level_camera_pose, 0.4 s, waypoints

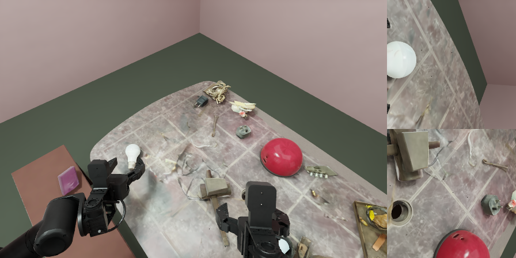R 146 581 194, 9 75 65, 100 -5 -8, 108. L -231 676 389, 1 48 88, 100 -1 -1, 80. Camera 758, 0 78 62, 100 0 0
R536645299509575565600495492108 L442669347501548588600499499080

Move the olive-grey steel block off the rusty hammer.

R522656322498598521599499517108 L441674345494550586600501506076
